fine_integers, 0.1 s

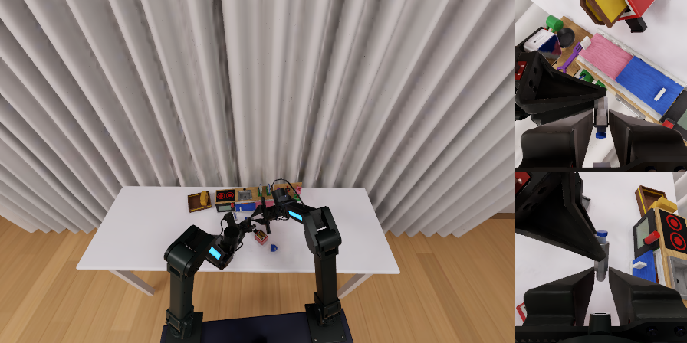R 406 -10 124, 15 77 -62, 93 10 35, 14. L 392 11 136, 85 -43 -31, 15 76 -64, 14. Camera -112 -5 1016, 68 -4 -73, -6 -100 0
40568,-962,12390,-15306,-20121,-10929,1421,39196,1150,13559,-2584,19583,-8086,1443

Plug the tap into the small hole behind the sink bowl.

40577,-965,12370,-15304,-20122,-10932,2738,39199,1153,13562,-2574,19586,-8091,255
